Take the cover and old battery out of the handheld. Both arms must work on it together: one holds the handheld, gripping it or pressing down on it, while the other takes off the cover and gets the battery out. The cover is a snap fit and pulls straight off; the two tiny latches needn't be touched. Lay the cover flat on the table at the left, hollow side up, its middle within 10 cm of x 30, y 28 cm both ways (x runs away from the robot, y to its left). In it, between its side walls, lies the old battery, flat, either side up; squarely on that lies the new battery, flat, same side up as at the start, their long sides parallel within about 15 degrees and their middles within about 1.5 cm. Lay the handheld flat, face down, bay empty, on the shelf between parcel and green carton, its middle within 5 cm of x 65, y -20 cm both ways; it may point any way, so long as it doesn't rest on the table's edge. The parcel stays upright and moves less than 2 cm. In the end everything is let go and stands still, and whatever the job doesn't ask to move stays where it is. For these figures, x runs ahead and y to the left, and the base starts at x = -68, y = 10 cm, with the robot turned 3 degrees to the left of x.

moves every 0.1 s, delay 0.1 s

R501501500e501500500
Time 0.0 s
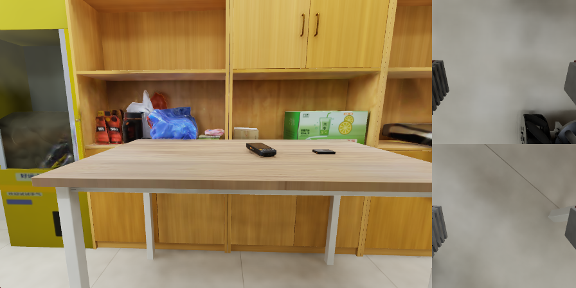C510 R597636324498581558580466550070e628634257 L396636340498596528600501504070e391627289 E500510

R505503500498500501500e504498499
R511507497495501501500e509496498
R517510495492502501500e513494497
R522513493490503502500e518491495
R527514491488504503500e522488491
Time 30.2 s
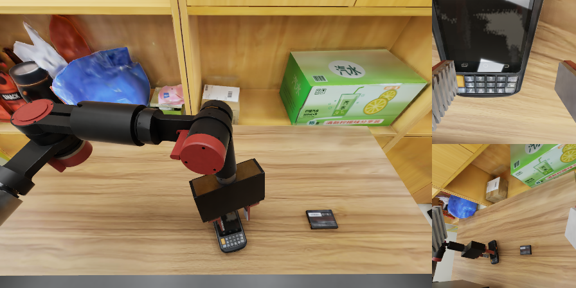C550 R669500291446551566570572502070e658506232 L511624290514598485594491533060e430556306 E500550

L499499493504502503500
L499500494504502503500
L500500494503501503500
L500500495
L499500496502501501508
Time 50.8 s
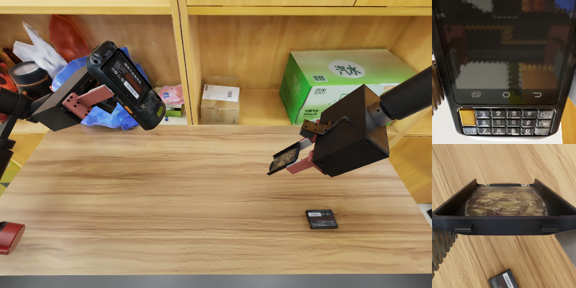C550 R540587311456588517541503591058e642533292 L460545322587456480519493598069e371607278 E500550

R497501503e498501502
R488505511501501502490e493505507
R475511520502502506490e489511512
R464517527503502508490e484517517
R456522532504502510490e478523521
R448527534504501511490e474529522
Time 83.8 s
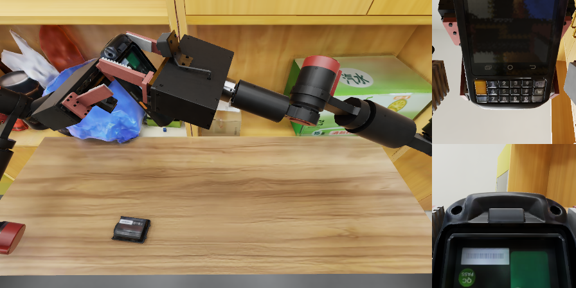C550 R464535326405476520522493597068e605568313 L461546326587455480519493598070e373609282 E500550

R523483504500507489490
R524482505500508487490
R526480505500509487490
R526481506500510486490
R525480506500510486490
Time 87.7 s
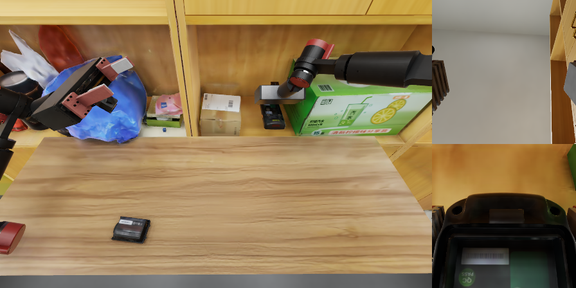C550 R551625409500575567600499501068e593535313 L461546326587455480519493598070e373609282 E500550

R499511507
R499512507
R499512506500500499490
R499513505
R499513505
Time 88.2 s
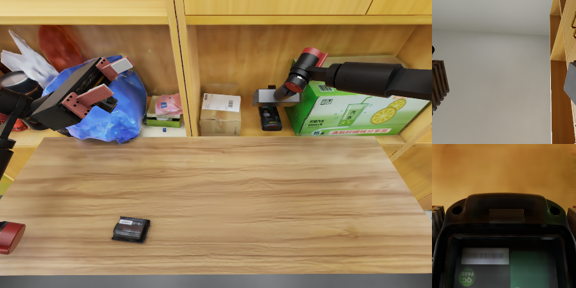C550 R551632413500575567600499501068e590542314 L461546326587455480519493598070e373609282 E500550

R499510503
R499510501
R499512501
R500514501
R500509500
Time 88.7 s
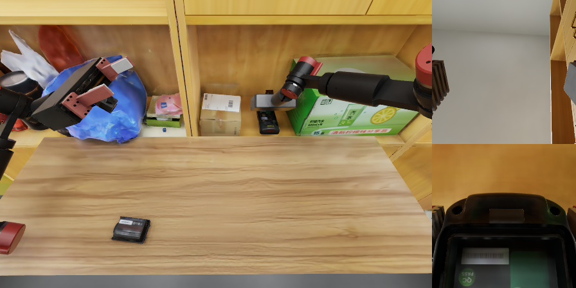C550 R550638414500575567600499501068e588547315 L461546326587455480519493598070e373609282 E500550

R500508500
R500512501
R500513500
R500512500
R500513500
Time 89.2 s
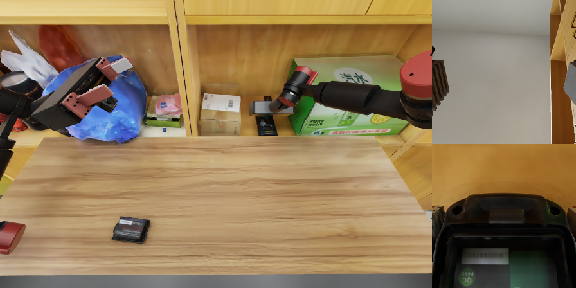C550 R550645414500575566600499501068e587553315 L461546326587455480519493598070e373609282 E500550

R500510500
R500508499
R500504500499500500514
hold
hold
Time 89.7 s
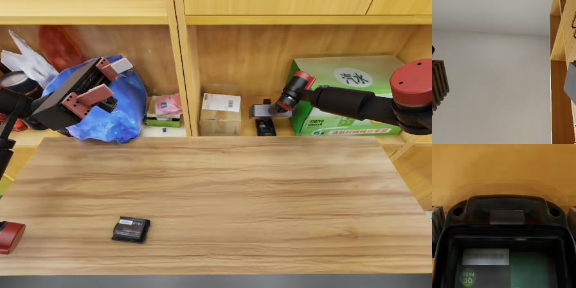C550 R550648414500575566600499501070e586555315 L461546326587455480519493598070e373609282 E500550

hold
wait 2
R500491502
R500483504
R500477499
R500474493
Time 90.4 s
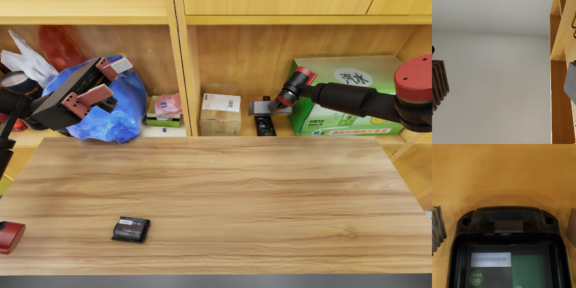C550 R549643415500575566600499501071e586552315 L461546326587455480519493598070e373609282 E500550

R501470483
R502467475
R502464473
R501464472
R500479485
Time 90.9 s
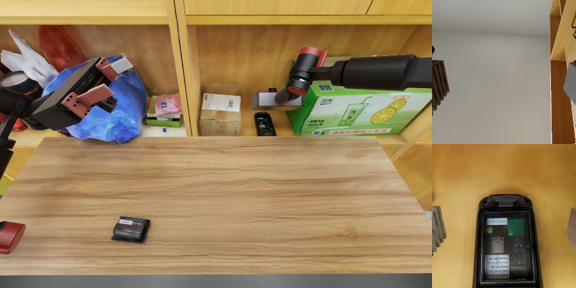C550 R549627403500575566600500501071e592533313 L461546326587455480519493598070e373609282 E500550

R501494498
hold
hold
hold
hold
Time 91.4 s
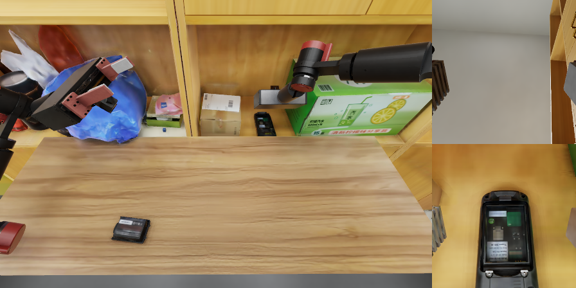C550 R549623400500575566600499501071e593528311 L461546326587455480519493598070e373609282 E500550

hold
hold
hold
hold
hold
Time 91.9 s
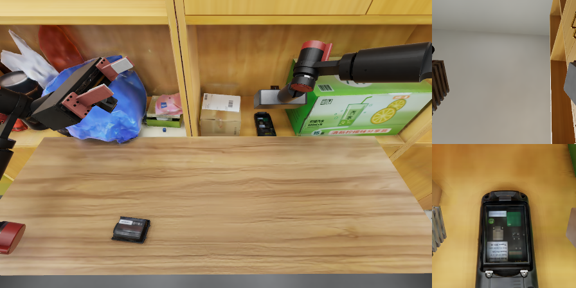C550 R549623400500575566600499501071e593528311 L461546326587455480519493598070e373609282 E500550

hold
hold
hold
hold
hold
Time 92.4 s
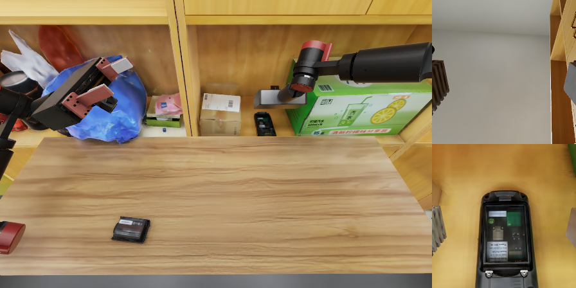C550 R549623400500575566600499501071e593528311 L461546326587455480519493598070e373609282 E500550

done
